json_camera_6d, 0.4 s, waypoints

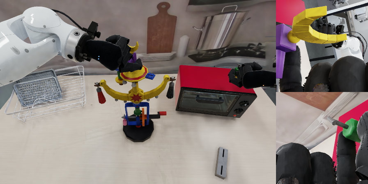R 400 -82 618, 10 -27 96, 99 5 -10, 12, tips 3 -143 189, 5 -166 184, -4 -127 90, 6 -125 86, 10 -127 69. L -18 -106 477, 47 -21 86, 86 33 -39, 31, tips -28 137 190, -22 173 183, -11 134 94, -1 132 80, 10 126 67. Camera 697, -3 -69 -72
{"right": {"position": [0.400, -0.082, 0.618], "rotation": [0.019, -0.963, -0.268, 0.994, 0.046, -0.095], "gripper": 0.012, "thumb": [0.003, -0.143, 0.189], "index": [0.005, -0.166, 0.184], "middle": [-0.004, -0.127, 0.090], "ring": [0.006, -0.125, 0.086], "little": [0.010, -0.127, 0.069]}, "left": {"position": [-0.018, -0.106, 0.477], "rotation": [0.200, -0.920, -0.338, 0.859, 0.330, -0.391], "gripper": 0.031, "thumb": [-0.028, 0.137, 0.190], "index": [-0.022, 0.173, 0.183], "middle": [-0.011, 0.134, 0.094], "ring": [-0.001, 0.132, 0.080], "little": [0.010, 0.126, 0.067]}}

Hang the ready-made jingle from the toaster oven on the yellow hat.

{"right": {"position": [0.388, -0.078, 0.613], "rotation": [0.017, -0.964, -0.265, 0.996, 0.040, -0.081], "gripper": 0.000, "thumb": [0.002, -0.143, 0.189], "index": [0.005, -0.167, 0.184], "middle": [-0.004, -0.127, 0.090], "ring": [0.006, -0.125, 0.086], "little": [0.010, -0.127, 0.069]}, "left": {"position": [-0.022, -0.104, 0.469], "rotation": [0.200, -0.920, -0.337, 0.860, 0.330, -0.390], "gripper": 0.035, "thumb": [-0.029, 0.137, 0.190], "index": [-0.023, 0.174, 0.183], "middle": [-0.011, 0.134, 0.094], "ring": [-0.001, 0.132, 0.079], "little": [0.010, 0.126, 0.067]}}
